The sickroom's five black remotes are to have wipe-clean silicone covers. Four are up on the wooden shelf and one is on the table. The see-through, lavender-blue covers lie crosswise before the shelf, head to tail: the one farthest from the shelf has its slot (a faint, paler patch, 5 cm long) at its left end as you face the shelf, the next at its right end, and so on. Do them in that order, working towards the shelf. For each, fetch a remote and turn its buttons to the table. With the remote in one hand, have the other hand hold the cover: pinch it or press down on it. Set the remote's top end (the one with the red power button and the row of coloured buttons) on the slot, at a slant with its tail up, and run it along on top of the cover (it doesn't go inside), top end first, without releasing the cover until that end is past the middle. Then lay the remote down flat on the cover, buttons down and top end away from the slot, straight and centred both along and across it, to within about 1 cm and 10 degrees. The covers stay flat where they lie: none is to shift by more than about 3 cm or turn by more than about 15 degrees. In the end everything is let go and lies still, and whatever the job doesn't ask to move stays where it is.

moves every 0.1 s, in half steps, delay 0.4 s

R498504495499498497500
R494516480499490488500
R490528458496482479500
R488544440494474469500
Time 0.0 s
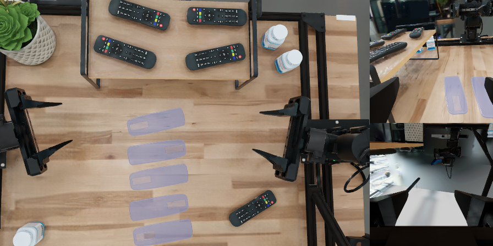C584 R549659258402499519481503402080 L445667264596509526525513404080

R490554421494466460500
R498564411497464453500
R510574401500460447500
R523578401502462446500
R536582402508464444500
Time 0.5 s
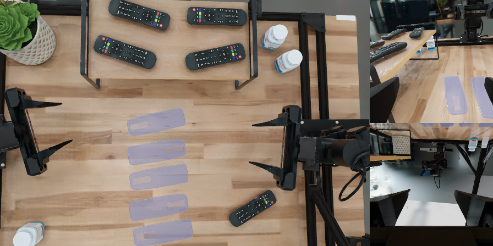C584 R547666247402519502498503400080 L445667264596509526525513404080

R549582406512464444500
R559578419516468446500
R563572434518472451500
R561564448519476458500
R552552462517482466500
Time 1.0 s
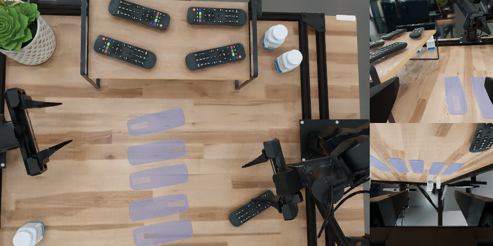C584 R551685223423559476529500404080 L445667264596508526525513404080

R542538475513488475500
R528524486508492486500
R511510494504496495500
R504504502
hold
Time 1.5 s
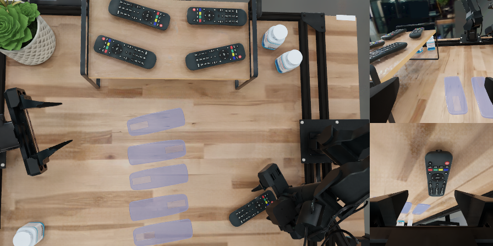C584 R565701209455585474549499413080 L445667264596508526525513404080

hold
hold
hold
R500510500501502498487 L503500497496500500500
R497518501499502497487 L506500496491502500500
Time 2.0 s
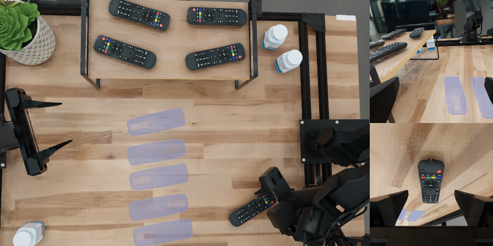C584 R568703207459588475551499414080 L445667264596508526525513404080

R497522501498500499492 L508498493487502499500
R496522498 L507498494487502499500
R497522497 L508500493487502501500
R496522498 L510500493485502500500
R498516499 L515496487476506500500
R500510500 L520496485468506499500
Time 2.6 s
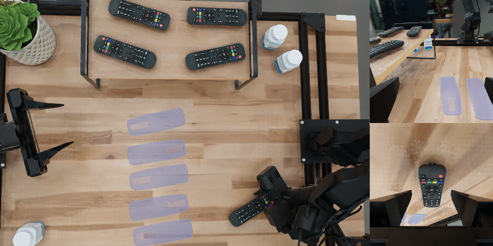C584 R567706208460588475550498414068 L446667263596510525524507403080

R501504498 L522494479464506497500
R500504500 L522492481464506497500
R500502500500500500460 L522496481465506500500
R500500500500500500460 L522500481464508501500
R502500501500500500460 L522500479464508501500
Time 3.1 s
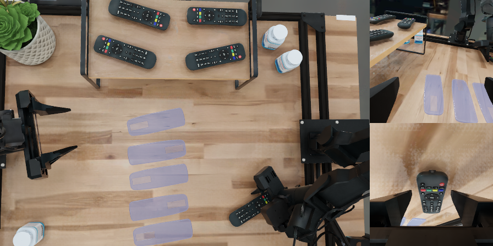C584 R567710207459588475550498414068 L450667260597514519521484404080

R502500501500500500460 L524498480465506500500
R500500500501500498460 L524500480465506500500
R500500500500500500460 L523500482464506501500
L522500481466508502500
L524500480466508502500
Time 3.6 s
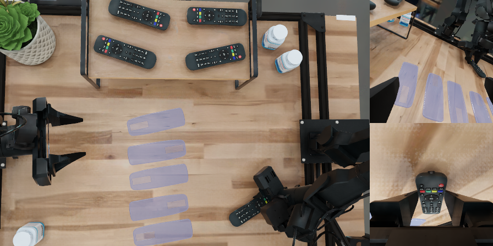C584 R567710207460588475551498414043 L456668255597521508517455412080

R500492500 L524502480466508502500
R502484501 L522502481464508501500
R504476502 L522502481466506502500
R504472502 L522502481466506502500
R503482499 L515500487479504502500
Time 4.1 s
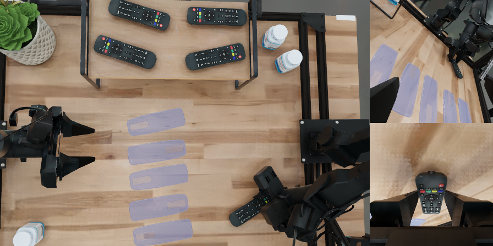C584 R567710207460588475551498414043 L462669250597524497515431429080

R502480501 L514500489479506502500
R504474502 L518502484473506501500
R501482503 L512502488478504501500
R502482501 L512500488479504502500
R502474501 L517502486475506502500
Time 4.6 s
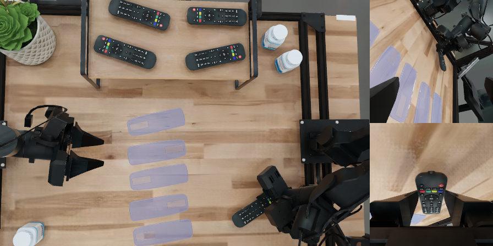C584 R568705208460588474551498414043 L466670247596525488515417446080

R502478501 L513502486479506502500
R500490500 L515502487478504501500
L518504484472506503500
L522502481465506504500
L520504480465508504500
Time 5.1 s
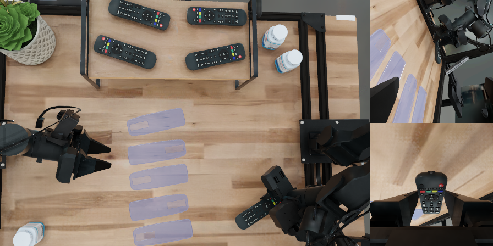C584 R569699208460588475551498414043 L470670243595522479514407466080

L520504480465508504500
L522504481465508504500
L520504480465508504500
L519504482465506504500
L512504488479504502500
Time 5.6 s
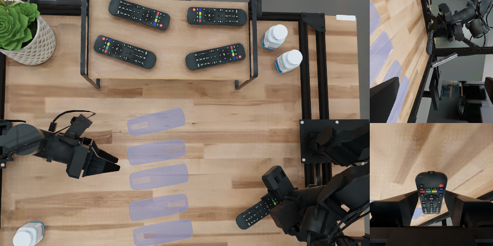C584 R569699208460588475551498414043 L474672239594518470517402491080

L512502488482504501500
L512504488479506504500
L512502488477504503500
L512504488479504504500
L511504490481504503500
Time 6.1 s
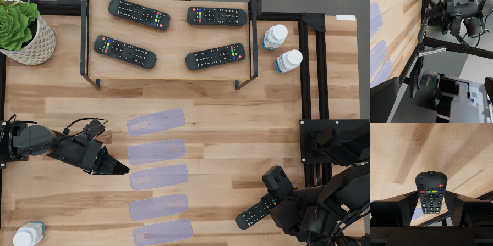C584 R568699208460588475551498414043 L478673235592513463519403513080

L510504492481504503500
L509502491484504502500
L509502491486504502500
L508502493486502502500
L506502492487502501500
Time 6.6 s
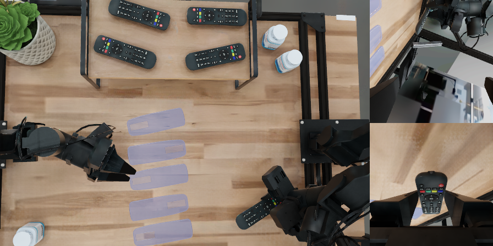C584 R569699208460588474551498414043 L481674232591509459523407530080

L508502493488502501500
L508502493488504501500
L507502494490502502500
L504502495490502502500
L505502494488502501500
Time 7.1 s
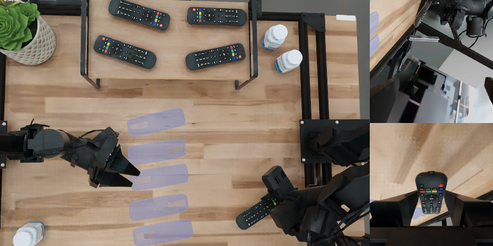C584 R568699208460588474551498414043 L483674230590505456525412541080

L505502494490502502500
L505502494490502502500
L507504494490502502500
L507504494488502501500
L505502494487504501500
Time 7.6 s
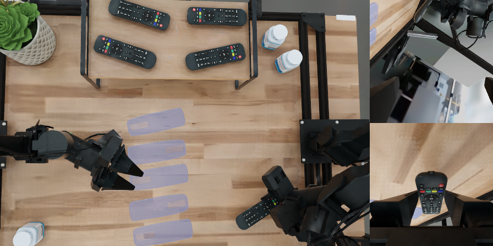C584 R568699208460588474551498414043 L484675229589502455526416548080

L502502495493502501500
hold
hold
hold
hold
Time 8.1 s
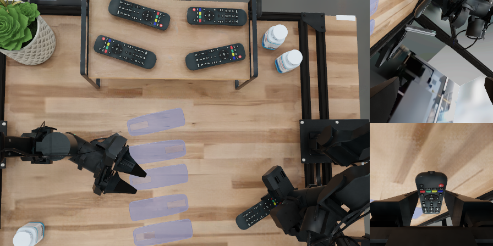C584 R568699208460588474551498414043 L486676227588499453529422555080

R496500500502500501490
R480494495503500508490
R457486489505500518490
R433480487509500528490
R417474484510500535490
R403466487515502540490
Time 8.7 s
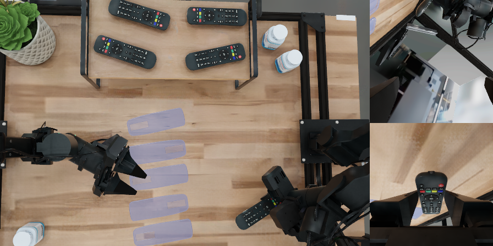C584 R568699208459588475551499414043 L486676227588500453529422555080

R395460490520506544490
R388458495522510547490
R387458502527514547490
R388456511530518546490
R396456517531522543490
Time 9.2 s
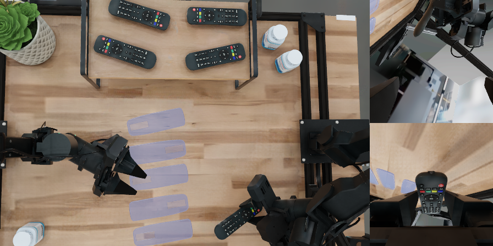C584 R549693205436575483547521414043 L486676227588500453529422555080

R404462527532528541490
R416468535532532536490
R432476539530534531490
R448484542529536524490
R461490544524536520490
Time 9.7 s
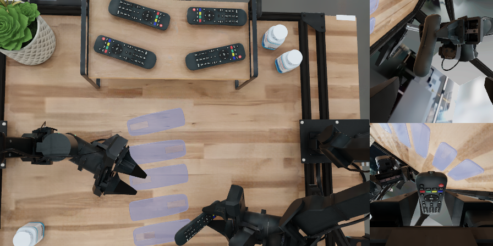C584 R519682207410542513516559421043 L486676227588499453529422555080

R472496542521534516490
R481502537517530512490
R488506532513526506490
R495506522509518504490
R498504514505510502490
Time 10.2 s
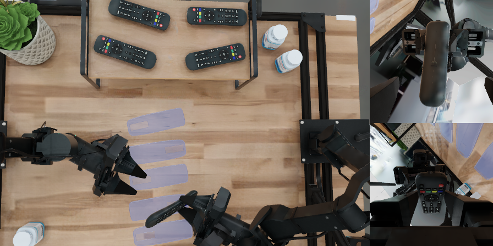C584 R506678217412518544483575436043 L486676227588499453529422555080

R500500504
hold
hold
hold
hold
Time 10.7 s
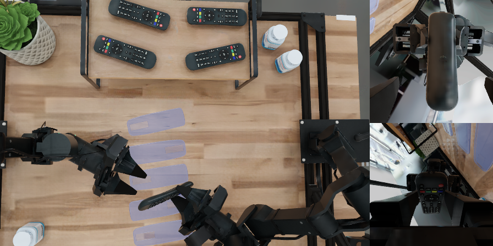C584 R504679223420509559470579447043 L486676227588500453529422555080

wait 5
L509496495
L518494490504498502500
L523492484
L523492484504496500500
L522492486
L522494486504498502500
L524496487504500502484
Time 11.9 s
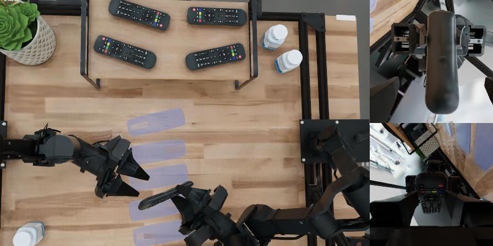C584 R504679223420509559469579447043 L488675225588501453529421554080

L524496487502500501484
L525498489500498500491
L525498487
L516500494500500500460
L505500498500500500460
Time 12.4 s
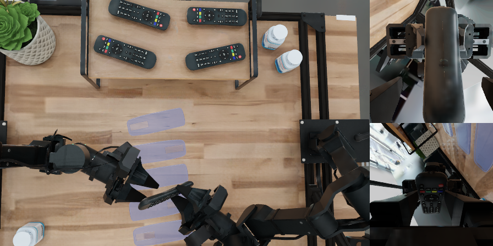C584 R504679223420509559469579447043 L493674222589503455529420552070

L502500501500500500460
L500500500500500500460
L500500500500500500460
L500500500500500500460
R500500500500500500520
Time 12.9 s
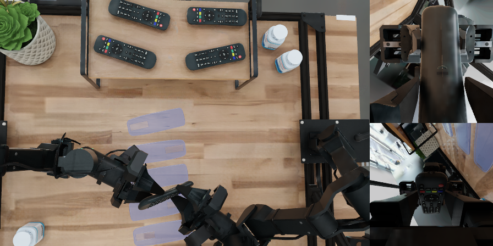C584 R504679223420509559470579447043 L497674220589503455528420552042

R500500500500500500520
R498500499500500500518
hold
hold
hold
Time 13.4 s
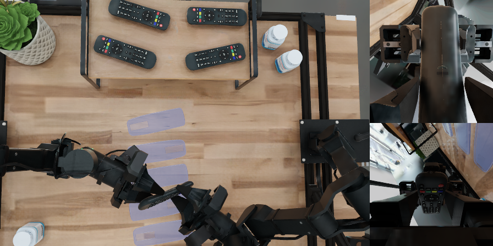C584 R504679223420509559470579447051 L497674220589503455529420552042

hold
R507502494 L492500499506502501490
R515500487 L484506497511504500490
R521502483496500498500 L479510493516508503490
R522502481492498499500 L477510492520510505490
R518504480490498498500 L476510489524512504490
R515506481490496498500 L475512487526512505490
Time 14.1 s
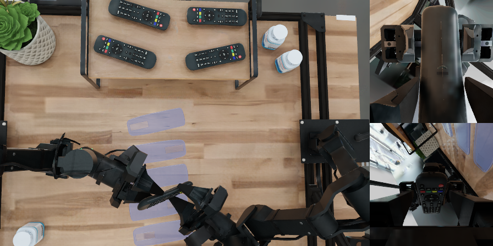C584 R505679222420509560470579447061 L496674220589504455529418550042

R514508480488496497500 L477512483528512506490
R512508479486496496500 L480514482528514506490
R512510479485494495500 L482510481529514504490
R510510478485494495500 L480510480529514504490
R507512479485494495500 L483510479531514505490
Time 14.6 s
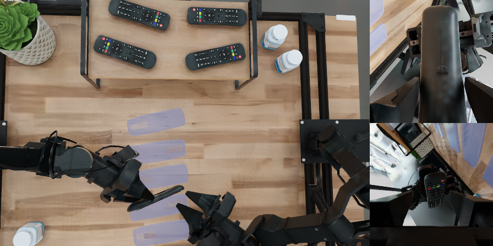C584 R510681217419515556473576441061 L490677217583518447537411528042

R507514479484494497500 L483510479531514505490
R506514481485494495500 L483510479531514505490
R506514483483494494500 L485510480529514504490
R505514480481494494460 L486514478531514505490
R505514480483494494460 L484512477531514505490
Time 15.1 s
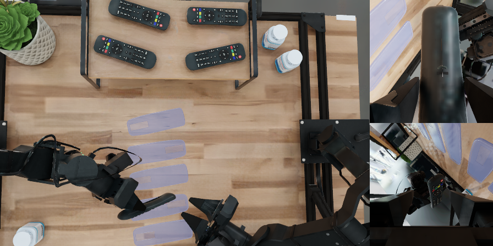C584 R512684212417526550479568430061 L485680212574536443543410499042

R502514481483492494462 L486512478531514505490
R504516482483492494481 L486512478530514507490
R504516482481494494492 L486512478529514504490
R504516482481494494500 L486512478531514505490
R501518483481494494500 L488514479531514505490
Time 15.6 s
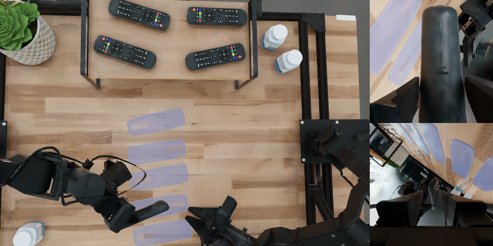C584 R513688207416537541487558420018 L481683207564554446545416470042

R501518483483492494500 L488512479531514505490
R500518485483492494500 L488514479531514505490
R501518483480494495500 L486514478530514507490
R501518483481494494500 L487514476530514507490
R501518483481494494500 L488514479531514505490
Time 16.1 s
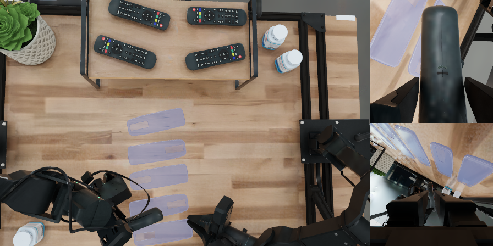C584 R514691203417546530494546412010 L478685203556568453543428446042

R501520483483492494500 L489514480531514505490
R501520483483492494500 L489514480531514505490
R500520485481492494500 L488514479529514504490
R499520487483494494500 L489512482526512505490
R500514489488496497500 L492508488518508504490
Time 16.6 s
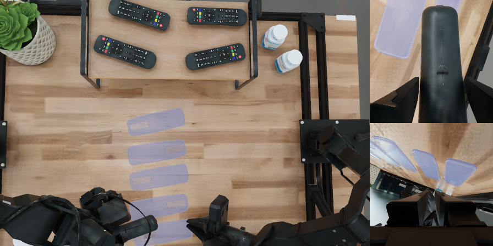C584 R514696198418555516502530405010 L474688197545583467536449422042

R501512492491496496500 L494508489516508503490
R500514491489496495500 L495510487518508504490
R500514489488496497500 L493510486518508504490
R500514491490496498500 L492510490516508503490
R501514494491496496500 L493508490514508502490
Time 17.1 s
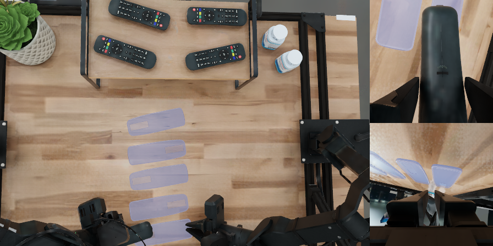C584 R514700196420559506507519402010 L472690193540589479530465411042

R501514494491496496500 L495508491514506502490
R501512494493498497500 L495508491513506501490
R502506496 L498506495508504501490
R502506496496498498500 L497506497508504501490
R500508496496498500500 L498504495508504501490
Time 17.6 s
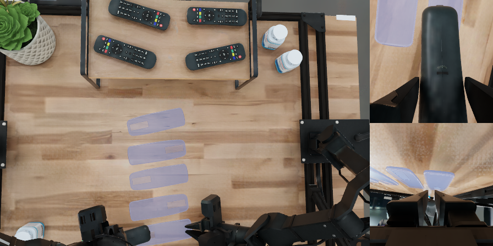C584 R514704193422562497511509401010 L470692190536593489523480405042

R501510494494498499500 L494506493510504502490
R500510496495498498500 L496506494508504501490
R500508496495498498500 L496506494508504501490
R502510496 L496506494508504501490
R502510496496498498500 L497506497508504501490
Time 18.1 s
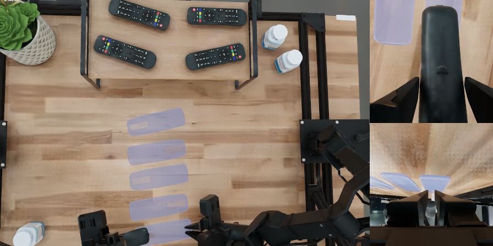C584 R514706192422563493512505401010 L469694188535594495520488403042

R502508496 L497508497508504501490
R501508498496498498500 L497508497508504501490
R501510498 L497506497506502501490
R502510496496498498500 L495506496506502501490
R501508498 L499506497
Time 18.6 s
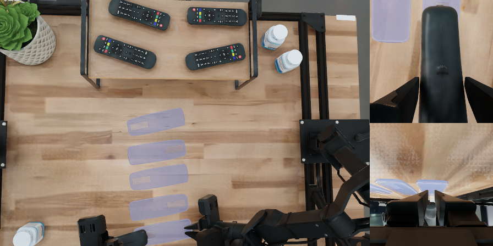C584 R514707191423564490514501401010 L468695187534594500516494402042

R500504500
hold
hold
hold
hold
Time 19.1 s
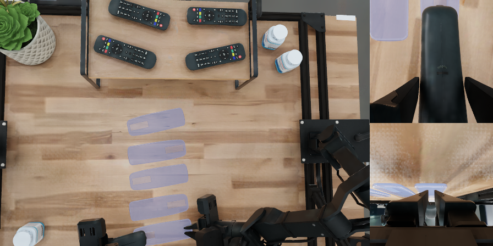C584 R514709191424563488514499401010 L468696186533594503514498401042

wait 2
L500506500499502502490
L501512498
L503514499500502504490
L503516499
L514512502500502504490
L524510504
L521506503498502504490
L520504505
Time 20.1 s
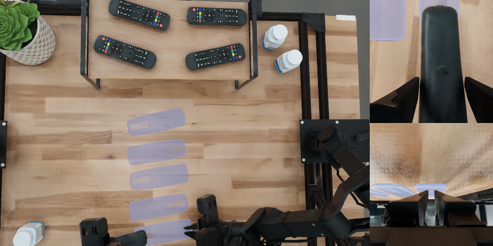C584 R514709191424563488514499401010 L468699186531595503513499401042

L523500504500500504490
L529498504500500504490
L526500505
L526500505500500504490
L526500505
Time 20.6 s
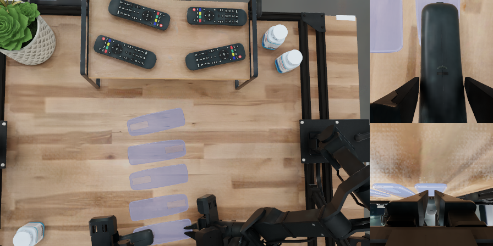C584 R514709191424563488514499401010 L474700187528596502513498401042

L528500506499500506490
L528498506
L528498506
L529500504
L529502504501500503490
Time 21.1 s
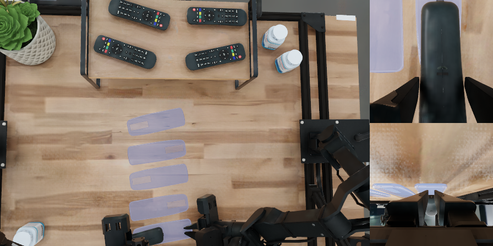C584 R514709191424563488514499401010 L481700188525597502513498401042

L524502504
R508492501 L524504504501500494490
R513482501 L527506503502500486490
R518478504 L526512505504500477490
R514474504 L524514504503500473490
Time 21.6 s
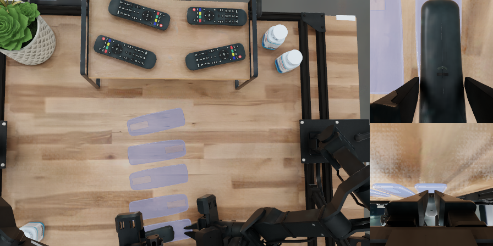C584 R514709191424563488514499401010 L487700189523597502513499401042

R514472502 L521514503505500469490
R514472502 L519516502505498469490
R515472500 L513514501504500477490
R514474504 L508512501503500484490
R507484503 L504510502500500489490
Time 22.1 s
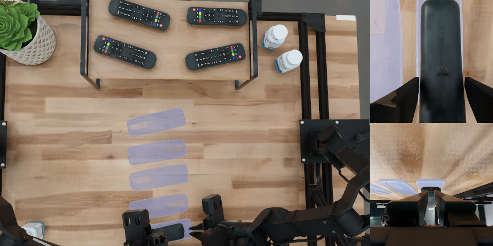C584 R517705191425564488515499401010 L493703190538592504513499401042

R502492501 L503510499501500492490
R500496500 L503504499500500496517
R500496500 L502500501501500498517
R500496500 L499500502500500500516
R498494499
